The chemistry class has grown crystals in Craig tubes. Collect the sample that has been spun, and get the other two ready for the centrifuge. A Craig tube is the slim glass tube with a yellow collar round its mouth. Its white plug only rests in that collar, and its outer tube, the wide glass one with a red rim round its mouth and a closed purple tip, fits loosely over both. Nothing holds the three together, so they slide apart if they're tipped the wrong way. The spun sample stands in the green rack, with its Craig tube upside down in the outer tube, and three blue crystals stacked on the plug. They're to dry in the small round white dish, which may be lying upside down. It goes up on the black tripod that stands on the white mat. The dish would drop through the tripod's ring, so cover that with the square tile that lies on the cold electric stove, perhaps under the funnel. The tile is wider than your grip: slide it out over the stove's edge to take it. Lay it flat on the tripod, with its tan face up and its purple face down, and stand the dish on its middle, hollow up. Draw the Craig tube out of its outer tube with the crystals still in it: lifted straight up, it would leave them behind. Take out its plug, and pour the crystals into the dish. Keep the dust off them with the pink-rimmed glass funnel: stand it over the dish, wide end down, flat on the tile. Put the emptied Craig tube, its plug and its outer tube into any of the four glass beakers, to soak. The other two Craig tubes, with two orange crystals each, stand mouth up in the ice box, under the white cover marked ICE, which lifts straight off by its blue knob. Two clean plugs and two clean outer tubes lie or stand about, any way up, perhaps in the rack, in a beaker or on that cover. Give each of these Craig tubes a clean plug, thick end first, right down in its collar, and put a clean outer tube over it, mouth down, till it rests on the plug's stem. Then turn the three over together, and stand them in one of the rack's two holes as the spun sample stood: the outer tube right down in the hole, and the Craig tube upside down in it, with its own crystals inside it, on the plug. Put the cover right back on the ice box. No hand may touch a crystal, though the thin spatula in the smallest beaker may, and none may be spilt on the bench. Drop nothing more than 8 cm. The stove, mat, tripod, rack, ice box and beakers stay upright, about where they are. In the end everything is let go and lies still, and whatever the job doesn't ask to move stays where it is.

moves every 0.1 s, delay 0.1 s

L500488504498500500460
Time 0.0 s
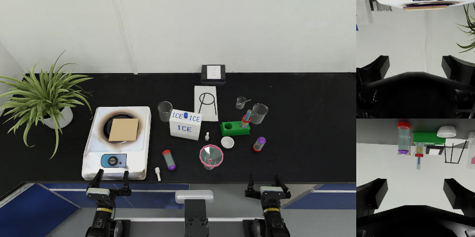C555 R587712327507521597400505506086 L437701330506502600400496507086

L500476508496500500460
L501459518495500500460
L502441524497500500460
L502432537497500500460
L503430547496500500476
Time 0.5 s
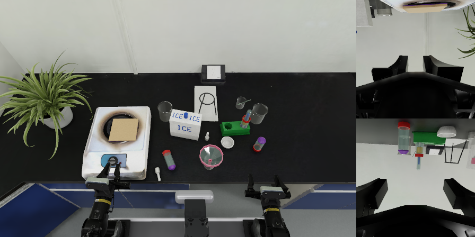C555 R587712327507521597400505506086 L438692337506514599400496507005

L500442553492499500496
L497454553489498501500
L488477548484496501500
L482492543481494501500
L477504541479494501500
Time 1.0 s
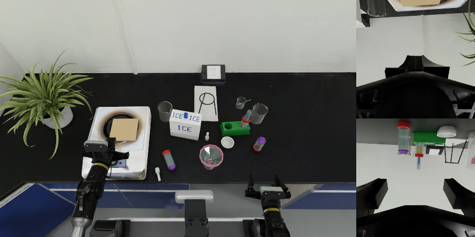C555 R587712327507521597400505506086 L436682356502534594400495504000

L474509541479494500500
L471512543478496500500
L470511544479497499500
L470512544478498498500
L470513544478500497500
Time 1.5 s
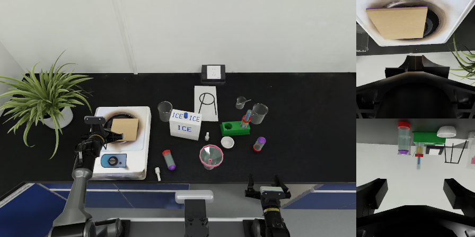C555 R587712327507521597400505506086 L423696374495568573400494498000

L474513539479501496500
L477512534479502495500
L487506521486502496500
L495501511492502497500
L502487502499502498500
